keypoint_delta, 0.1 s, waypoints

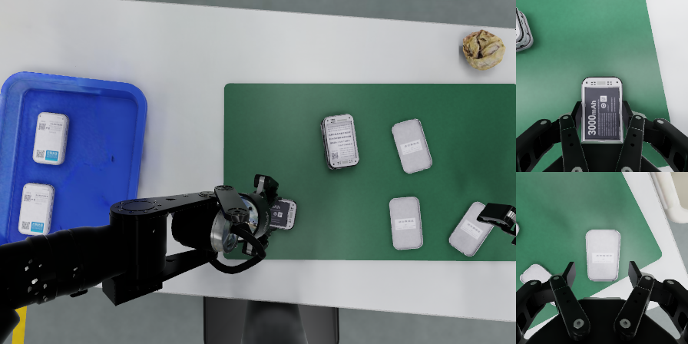R 432 621 -94, 0 100 0, 82 0 -57, 74. L 24 666 -73, 36 93 -6, -18 1 -98, 57. Camera 695, -1 100 1, 100 1 0

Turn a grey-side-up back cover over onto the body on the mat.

R501500500495500502504501498 L499500500502501503501501494
